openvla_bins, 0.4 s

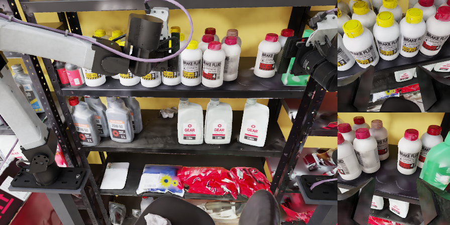R 347 -165 689, -14 -64 75, 99 -12 8, 68. L -14 -164 710, 28 -46 84, 96 15 -23, 69. Camera 450, -4 -80 -59

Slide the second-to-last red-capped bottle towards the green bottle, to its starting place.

done
